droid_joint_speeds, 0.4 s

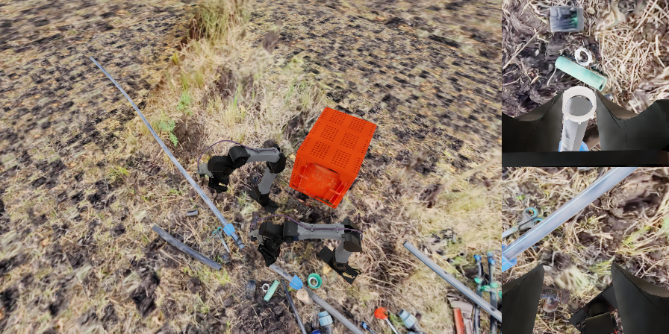R joints -22 75 99 -80 10 14, 230 -389 304, 44 -38 -81, -64 -77 1, 68. L joints -54 95 78 -45 -25 23, 285 20 146, 58 -9 -81, -78 -35 -52, 31. Camera 557 176 1324, -42 -42 -81, -71 70 0

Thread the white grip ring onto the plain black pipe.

[0.00, 0.00, 0.00, 0.00, 0.00, 0.00, 0.21, -0.04, 0.12, 0.12, -0.18, -0.11, 0.00, 1.00]
